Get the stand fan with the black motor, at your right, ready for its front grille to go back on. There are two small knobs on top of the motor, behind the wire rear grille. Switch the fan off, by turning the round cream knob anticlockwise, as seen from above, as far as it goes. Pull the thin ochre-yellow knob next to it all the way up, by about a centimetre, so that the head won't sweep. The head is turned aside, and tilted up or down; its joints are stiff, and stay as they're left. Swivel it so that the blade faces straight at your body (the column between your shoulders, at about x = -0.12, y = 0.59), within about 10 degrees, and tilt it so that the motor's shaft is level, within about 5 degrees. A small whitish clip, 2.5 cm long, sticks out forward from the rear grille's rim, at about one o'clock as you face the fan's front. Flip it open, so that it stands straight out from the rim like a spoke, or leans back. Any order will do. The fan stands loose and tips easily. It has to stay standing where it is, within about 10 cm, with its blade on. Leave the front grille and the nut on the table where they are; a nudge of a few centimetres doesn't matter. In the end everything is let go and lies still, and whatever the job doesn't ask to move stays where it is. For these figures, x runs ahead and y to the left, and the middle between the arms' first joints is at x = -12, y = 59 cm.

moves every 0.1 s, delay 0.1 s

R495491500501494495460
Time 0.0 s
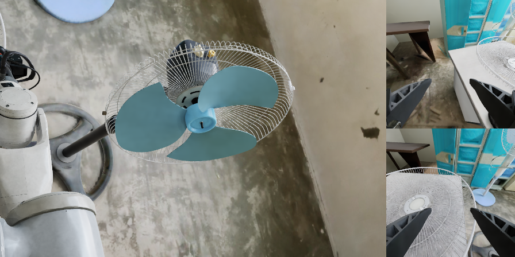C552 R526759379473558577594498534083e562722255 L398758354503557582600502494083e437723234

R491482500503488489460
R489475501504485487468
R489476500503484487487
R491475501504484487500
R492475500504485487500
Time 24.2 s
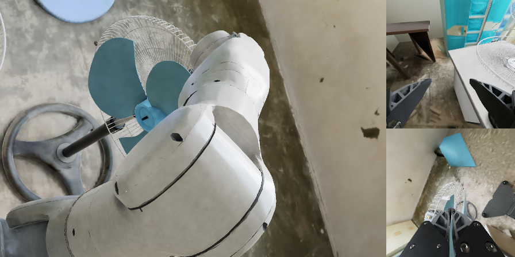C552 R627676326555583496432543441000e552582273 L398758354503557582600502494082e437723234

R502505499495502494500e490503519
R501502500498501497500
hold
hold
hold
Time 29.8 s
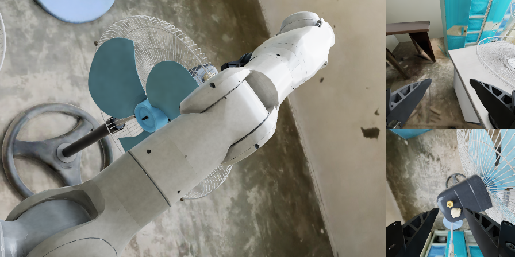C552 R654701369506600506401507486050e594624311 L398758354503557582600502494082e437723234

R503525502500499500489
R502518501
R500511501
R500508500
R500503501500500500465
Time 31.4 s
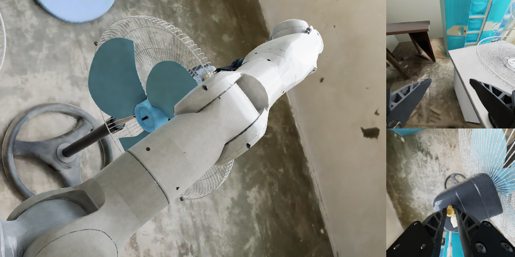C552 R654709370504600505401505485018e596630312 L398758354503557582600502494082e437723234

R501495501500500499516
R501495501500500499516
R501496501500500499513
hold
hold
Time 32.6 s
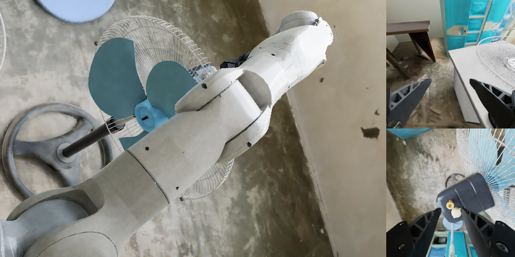C552 R653703371505600505401505489043e594628312 L398758354503557582600502494082e437723234

R497501507500503500500
R496501506500503500500
R496500507500504501500
R495500507500504501500
R497501506500504500500
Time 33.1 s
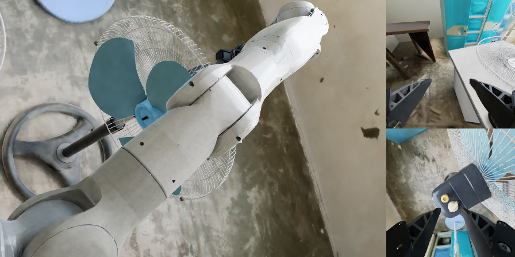C552 R651703375504600504400504497045e594633315 L398758354503557582600502494082e437723234

R496501507500504501500
R496500507
R500501503
hold
hold
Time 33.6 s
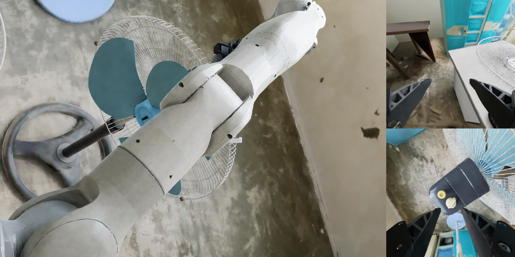C552 R650703377504600504400504501045e593636317 L398758354503557582600502494082e437723234

hold
hold
R500509497500501500488
R500517495500501500488
R497517496500500501493
R498513500
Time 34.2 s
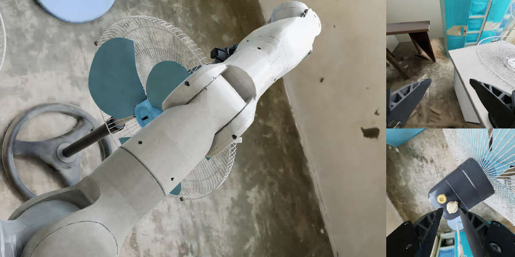C552 R650707376504600504400504503034e593635316 L398758354503557582600502494082e437723234

R499508501
R500506499
R500503500500500500483
R499502500500500500483
R500501500500500500480
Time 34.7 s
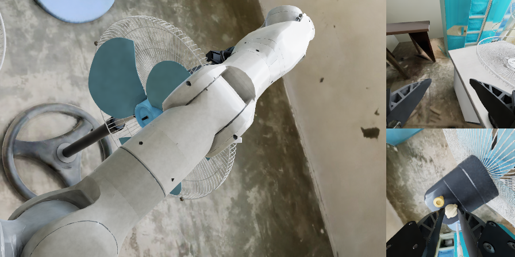C552 R649710376503600504400503502023e594635316 L398758354503557582600502494082e437723234

R502501499500500499488
R503500499500494498491
R503500499500488497491
R503500499500483496491
R503500499500481495490
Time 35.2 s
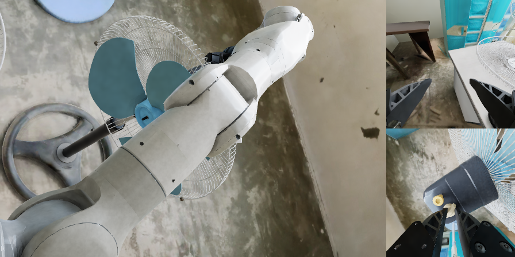C552 R649710376504600505401504491017e593633316 L398758354503557582600502494082e437723234

R503500499501481495490
R503500499501481495490
R503500499499474496490
R503500499497468496490
R504500500496460496490
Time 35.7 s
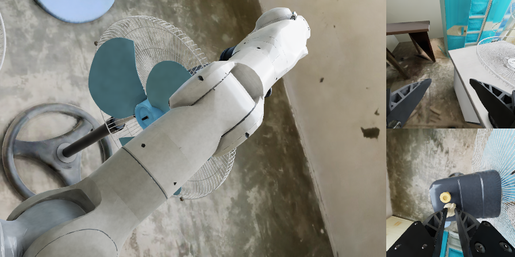C552 R649710376507599508414510450017e592629315 L398758354503557582600502494082e437723234

R504500500496454495490
R504501500496452495490
R503501501496452495490
R503500501496452495490
R503500501496452496490
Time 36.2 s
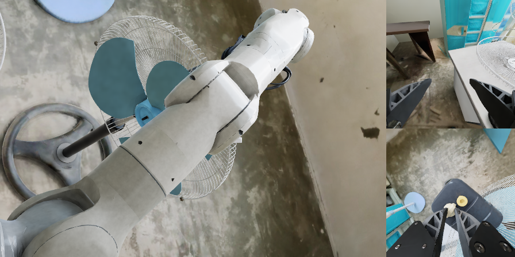C552 R649710376508599507483508402017e592631316 L398758354503557582600502494082e437723234

R503500501497460496490
R503500501498467496490
R501499500498483498514
R500497501500495500500
R499485501
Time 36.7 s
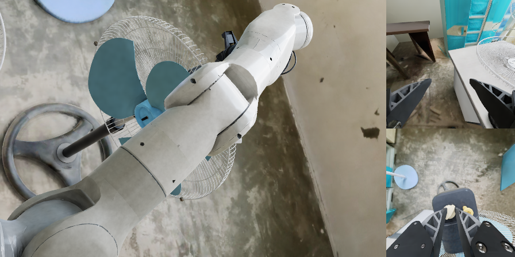C552 R650710376509599507538503408023e593632316 L398758354503557582600502494082e437723234

R497474500501499500492
R497475500501507501521e506488488
R496481501502516502524e507493489
R496491502503510503517
R497496502
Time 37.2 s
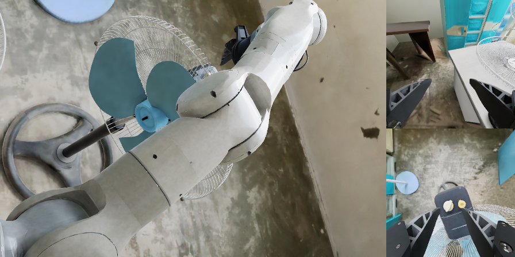C552 R650701375509599507526504404048e595629312 L398758354503557582600502494082e437723234

hold
hold
hold
R499504501500508500475
R499508501501516501475
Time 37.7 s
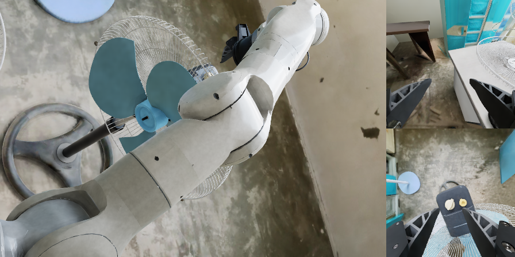C552 R649701376509599508523506403045e595628311 L398758354503557582600502494082e437723234

R499511501501519502486
R500512501502519502500
R501512501502519501500
R500512501501519502500
R500512500500511501500
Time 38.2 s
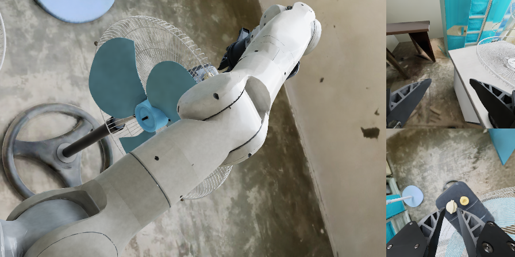C552 R649706377509599508489509401026e596630312 L398758354503557582600502494082e437723234

R502513500
R501510500
R501507500
R501502501500500500482
R500501500500500500482
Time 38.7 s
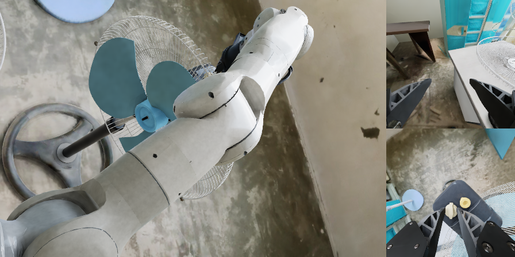C552 R650710377509599507483508402022e596632313 L398758354503557582600502494082e437723234

R500501501501500500490
R500501503502500500493
R500501503501500500493
R500501502501500500493
R500501503501492500490
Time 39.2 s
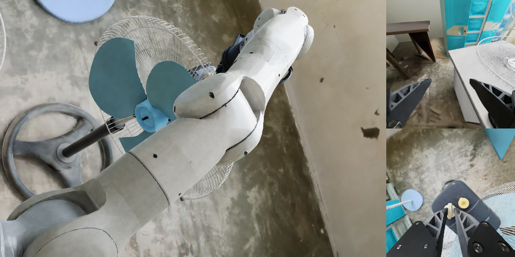C552 R650710376509599506484508402015e596632313 L398758354503557582600502494082e437723234

R500501503500485499490
R500501503499477498490
R500501503498471498490
R500501503499475498490
R500501502499481498490
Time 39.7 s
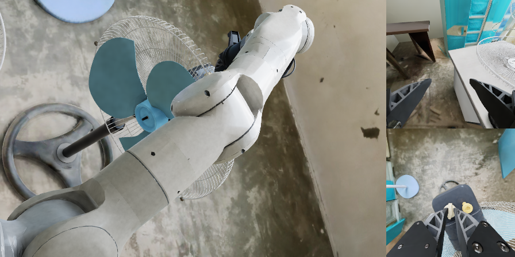C552 R650710376509599507521505402013e596633313 L398758354503557582600502494082e437723234

R498500501500490500509
R497499501500497501510
R496487500500500501508
R498475499e505489490
R497460500502508500540e506483486
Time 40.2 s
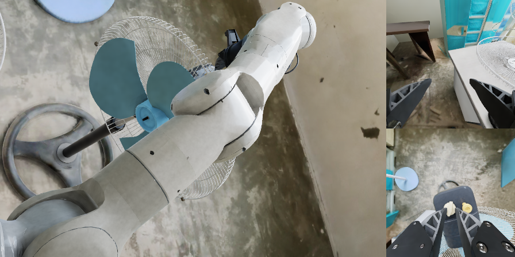C552 R650707376509599506533503406019e595631313 L398758354503557582600502494082e437723234

R493452501504516502540
R492445500504518502540
R494444499503518502530
R498465501502510501518
R500488503502502500507
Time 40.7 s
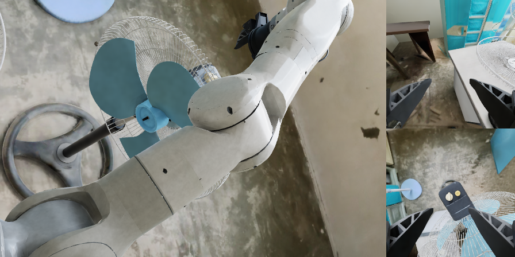C552 R647684374508599507507506400078e596623308 L398758354503557582600502494082e437723234

hold
hold
hold
hold
hold
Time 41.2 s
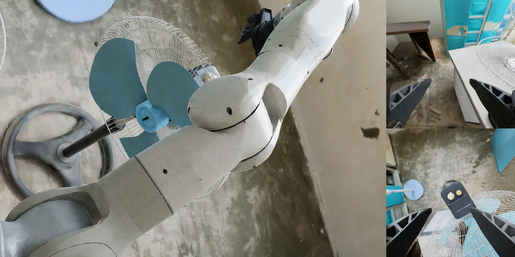C552 R647682375508599508507508401082e596623308 L398758354503557582600502494082e437723234

hold
hold
hold
hold
hold
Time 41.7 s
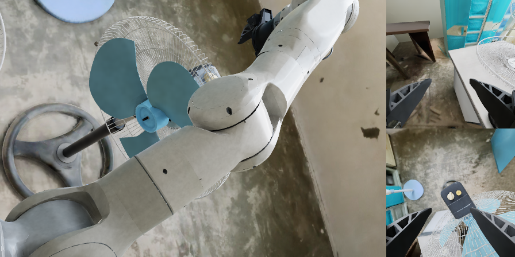C552 R647682375508599508507507400082e596623308 L398758354503557582600502494082e437723234

hold
hold
hold
hold
hold
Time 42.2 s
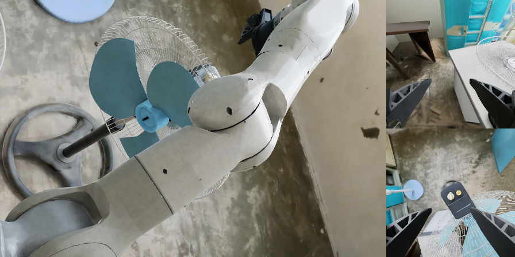C552 R647682375508599508507507400082e596623308 L398758354503557582600502494082e437723234

done
